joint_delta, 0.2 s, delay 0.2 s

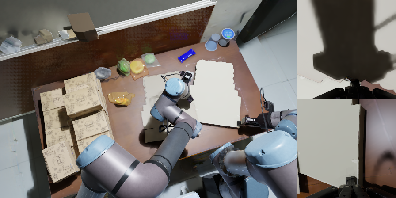R joints 16 -93 141 -110 -68 125, 281 -447 36, 24 53 -82, -34 -74 -58, 0. L joints 35 -52 94 -154 -97 18, 516 -244 37, 12 -39 -91, 96 29 0, 0. Camera 215 66 1146, 28 -9 -95, -30 -96 0

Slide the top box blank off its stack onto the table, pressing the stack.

L508501528478503502500
